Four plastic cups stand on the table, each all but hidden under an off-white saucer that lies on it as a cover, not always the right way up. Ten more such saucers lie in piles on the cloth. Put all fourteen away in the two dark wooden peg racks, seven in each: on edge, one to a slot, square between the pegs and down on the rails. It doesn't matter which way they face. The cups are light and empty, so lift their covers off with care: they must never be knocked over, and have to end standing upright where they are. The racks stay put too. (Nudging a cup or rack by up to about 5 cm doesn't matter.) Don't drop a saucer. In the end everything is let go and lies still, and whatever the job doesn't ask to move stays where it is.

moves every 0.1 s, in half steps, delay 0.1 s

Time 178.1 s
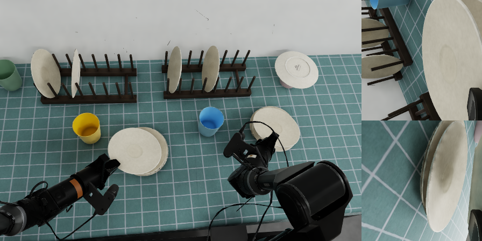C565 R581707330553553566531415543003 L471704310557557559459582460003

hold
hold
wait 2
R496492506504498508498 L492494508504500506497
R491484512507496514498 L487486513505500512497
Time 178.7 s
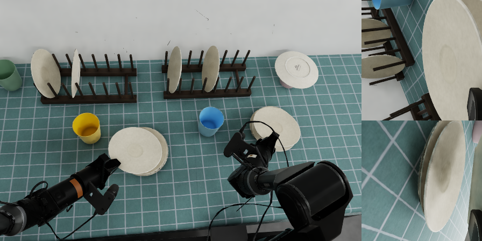C565 R581706331553552567531415542003 L472703311557557560459582461003

R483476517511492527498 L475476521509500524497
R477474521510488534498 L465474524511500532497
R471474523510486540498 L455472528510498540497
R467474521510486542498 L449472528510498544497
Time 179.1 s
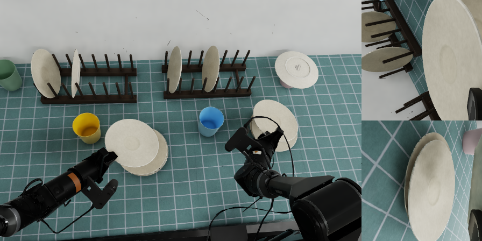C565 R578701334542554573544418536003 L468697315550558564449580467003

R463472520508486544498 L445468528510498546497
R459468522508484546498 L443466528510498546497
R455462522506484546498 L441464525508498546497
R453456522504486546498 L441462523508498548497
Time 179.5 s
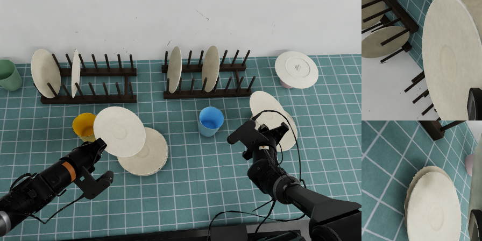C565 R574696337526557578559427534003 L462691320537563568435570471003

R451448522502486548498 L439460521508496548497
R449444522502488548498 L437458521508496548497
R445440524498488546498 L437460517506496546497
R443438526494490544498 L439462515506496546497
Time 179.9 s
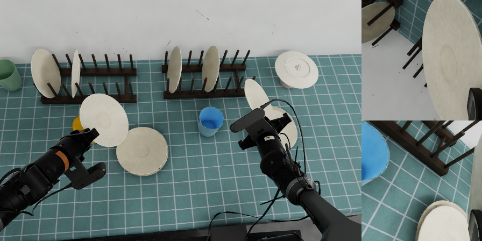C565 R567687341505559581575444535003 L453683325521565573420555474003

R457452520493492532498 L452474510502496536497
R455454522491494530498 L454478506501496534497
R453452526491496530498 L454478506501498534497
R453450528489496530498 L454478506501498534497
